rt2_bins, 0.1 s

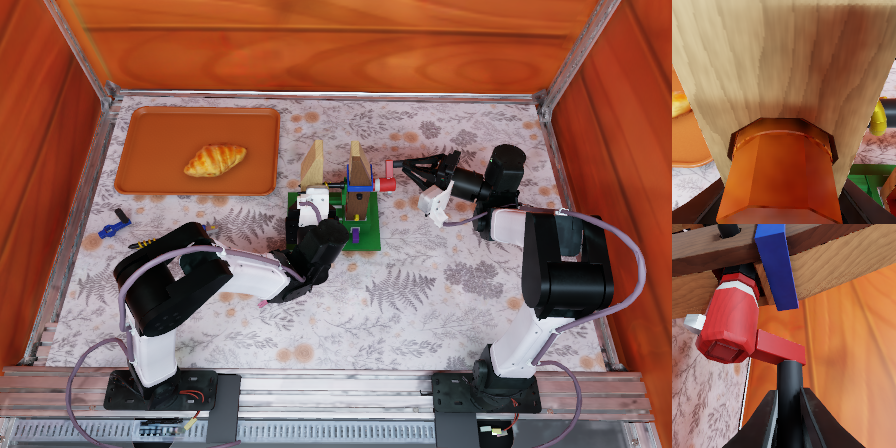R 405 -160 184, 41 91 -9, 19 1 98, 14. L 361 35 117, 96 4 -27, 3 -100 -2, 42. Camera -146 5 957, 48 -2 -88, 0 -100 3

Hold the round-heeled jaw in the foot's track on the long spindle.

0 128 128 126 128 129 128 255 128 128 128 128 128 128 255
